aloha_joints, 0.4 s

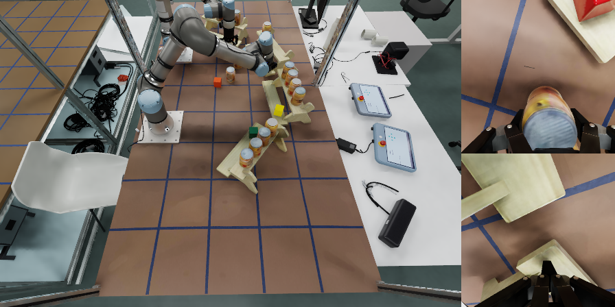R joints 110 -47 80 -142 -79 131, 689 76 60, 22 30 -93, -93 35 -10, 0. L joints -83 -91 -131 -48 90 -103, 411 292 77, -1 0 -100, 94 34 -1, 65. Camera 428 -1130 1005, -1 49 -87, 100 0 -1
[-1.447, -1.587, -2.289, -0.836, 1.570, -1.791, 0.73, 1.920, -0.818, 1.392, -2.480, -1.372, 2.292, 0.00]

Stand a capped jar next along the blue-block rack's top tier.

[-1.490, -1.560, -1.978, -1.171, 1.570, -1.834, 0.28, 1.920, -0.815, 1.391, -2.476, -1.373, 2.293, 0.00]
